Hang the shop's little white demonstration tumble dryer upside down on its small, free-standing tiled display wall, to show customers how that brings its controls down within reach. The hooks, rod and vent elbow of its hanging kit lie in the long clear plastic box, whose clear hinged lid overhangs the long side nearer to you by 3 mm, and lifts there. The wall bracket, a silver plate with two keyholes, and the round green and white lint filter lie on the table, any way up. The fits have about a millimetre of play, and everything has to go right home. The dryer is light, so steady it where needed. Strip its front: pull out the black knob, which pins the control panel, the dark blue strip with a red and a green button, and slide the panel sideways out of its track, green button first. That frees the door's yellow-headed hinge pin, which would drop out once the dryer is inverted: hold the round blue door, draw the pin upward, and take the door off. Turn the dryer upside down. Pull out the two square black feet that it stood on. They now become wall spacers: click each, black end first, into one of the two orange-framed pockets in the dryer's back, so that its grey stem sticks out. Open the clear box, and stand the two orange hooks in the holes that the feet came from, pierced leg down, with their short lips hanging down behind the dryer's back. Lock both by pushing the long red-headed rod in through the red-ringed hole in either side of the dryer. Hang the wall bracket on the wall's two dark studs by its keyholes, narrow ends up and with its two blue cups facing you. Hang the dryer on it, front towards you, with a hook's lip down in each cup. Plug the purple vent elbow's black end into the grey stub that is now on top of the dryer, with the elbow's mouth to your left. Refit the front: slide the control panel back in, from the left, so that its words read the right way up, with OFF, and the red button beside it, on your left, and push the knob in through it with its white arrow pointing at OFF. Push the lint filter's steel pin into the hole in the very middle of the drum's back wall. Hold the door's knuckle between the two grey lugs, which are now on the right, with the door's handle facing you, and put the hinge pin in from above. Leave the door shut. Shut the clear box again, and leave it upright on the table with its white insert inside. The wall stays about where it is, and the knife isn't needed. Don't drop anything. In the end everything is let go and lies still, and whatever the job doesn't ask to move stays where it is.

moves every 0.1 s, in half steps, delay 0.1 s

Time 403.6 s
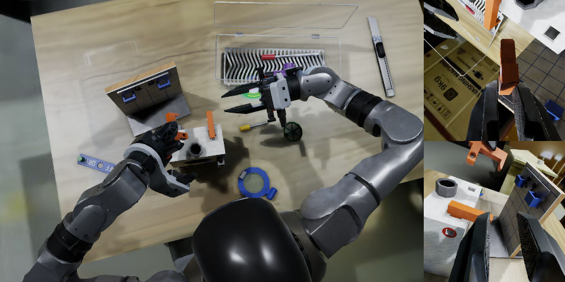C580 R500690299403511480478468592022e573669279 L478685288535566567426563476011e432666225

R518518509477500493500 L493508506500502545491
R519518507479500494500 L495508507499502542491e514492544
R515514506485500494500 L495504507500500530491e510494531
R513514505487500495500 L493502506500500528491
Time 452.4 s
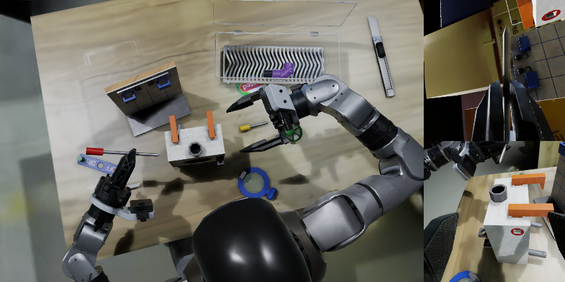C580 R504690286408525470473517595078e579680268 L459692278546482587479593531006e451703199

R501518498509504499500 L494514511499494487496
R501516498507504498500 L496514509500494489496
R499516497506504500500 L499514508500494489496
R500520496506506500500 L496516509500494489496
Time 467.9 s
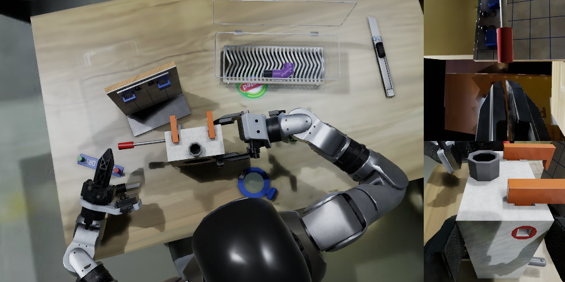C580 R494706284404526488488500599060e574694262 L445705281528476593497597526002e452705203

L490492509
L490490509
L490490509
L490490509
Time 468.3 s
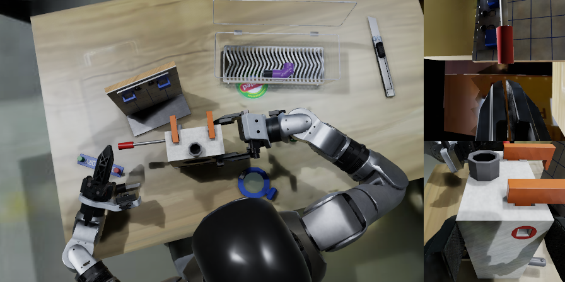C580 R494706284404526488488500599060e574694262 L445705283528476593497597526002e452705204

L490492505
L490494503
L491494501
L491492501
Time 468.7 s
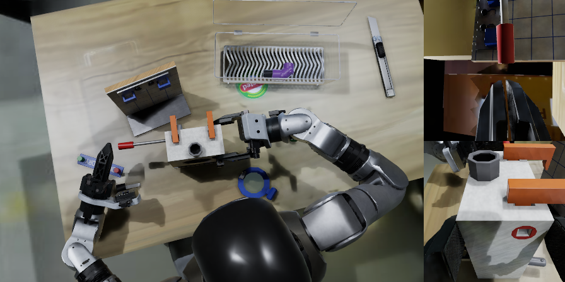C580 R494706284404526488488500599060e574694262 L444705284528477593497597525002e451705205

L492492499
L492492499
L492492499
L491492501
L492492499
L492492499
L492492499
L492492499
L492492499
L492494499
L491496501
L494496500
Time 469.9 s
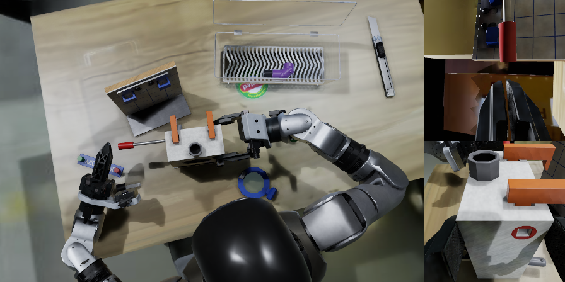C580 R494706284404526488488500599060e574694262 L444704284528476593498597526002e451705205

L496496500
L496496499
L496496499
L496496499
L496496499
L496496499
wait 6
L509504504
L519508507
L531508507
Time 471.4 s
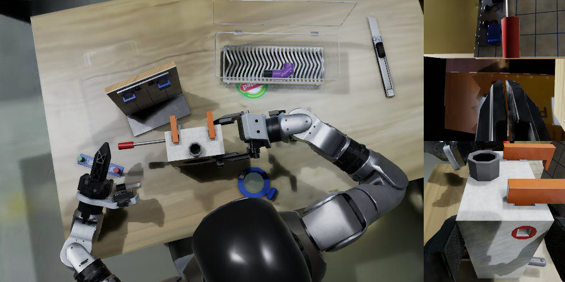C580 R494706284404526488488500599060e574694262 L444704284527475593498596527002e452705205

L536510507
L535506504
L534504506
L538504506
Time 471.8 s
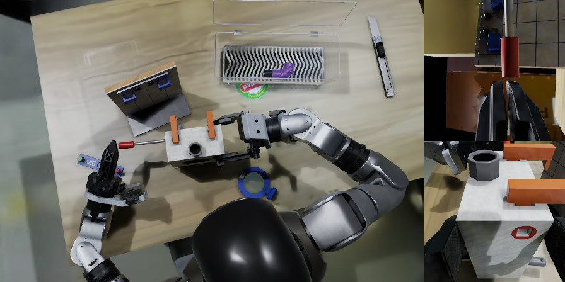C580 R494706284404526488488500599060e574694262 L447704285525474593497596527002e455707204

L539504504
L535504504
L533504504
L533504504
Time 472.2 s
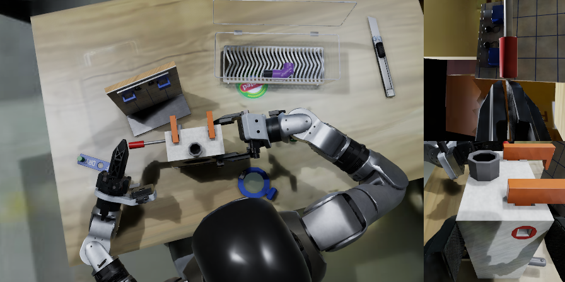C580 R494706284404526488488500599060e574694262 L453704285526474593498596527002e458709203

L528504504
L526504503
L525506503
L526506503
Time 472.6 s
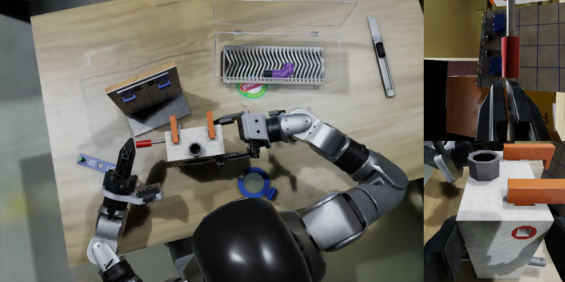C580 R494706284404526488488500599060e574694262 L456703285526474593497596527002e460710203

L520506503
L520506503
L520508503
L521508501
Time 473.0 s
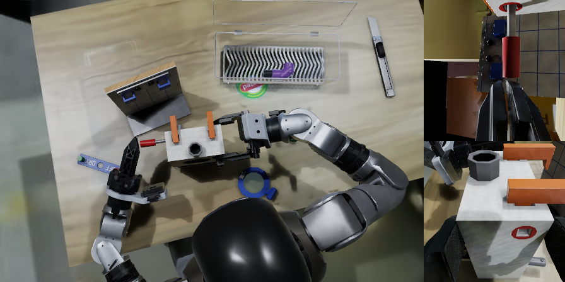C580 R494706284404526488488500599060e574694262 L458703286527474593497596527002e462710203

L518508503
L518506503
L520506503
L523506502
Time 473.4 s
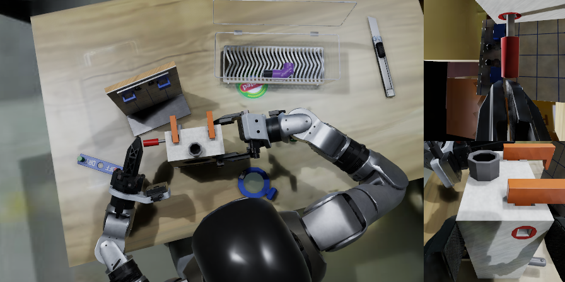C580 R494706284404526488488500599060e574694262 L460703286526474593497596527002e463711203

L523506502
L522506504
L522506504
L523506502
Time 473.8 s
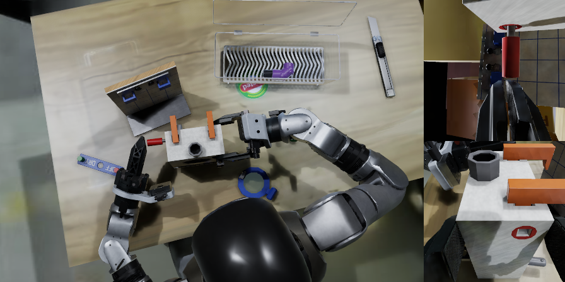C580 R494706284404526488488500599060e574694262 L461703286526474593497596527002e464711202

L523506502
L520506503
L516506502
L515508501
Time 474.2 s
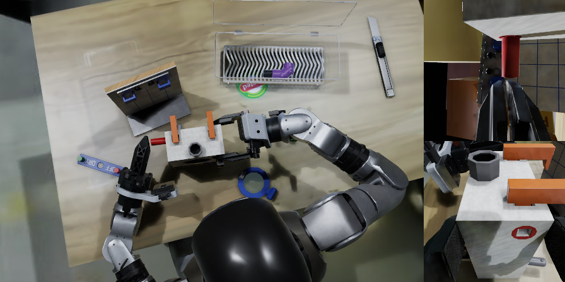C580 R494706284404526488488500599060e574694262 L463703287526475593497596527002e465711202

L513506500
L513506500
L513506500
L513506500
L513506500
L513506500
L513506500
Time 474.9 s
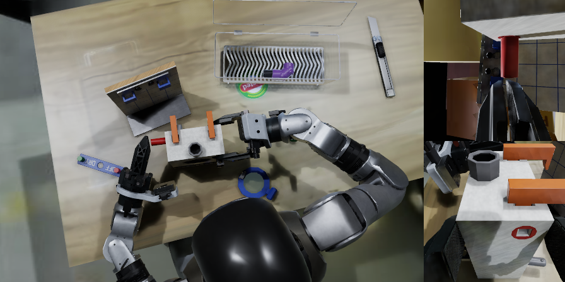C580 R494706284404526488488500599060e574694262 L463703287526475593497596527002e465711202

L513504500
L508502501
L506500500
L506502500
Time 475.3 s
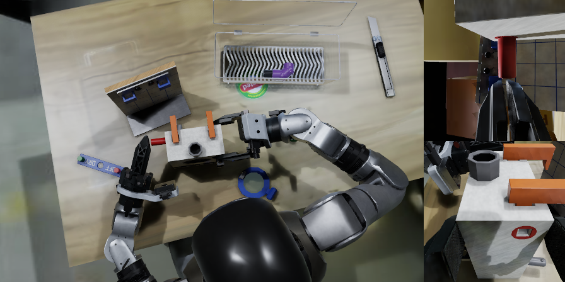C580 R494706284404526488488500599060e574694262 L463703287525475593496596527002e466712202

L506500500
L506500500
L506500500
L506500500
L506500500
L506500500
L506500500
L506500500
L503500499502502501527
L498500499502502501527
L494502498500502500515
L477502500
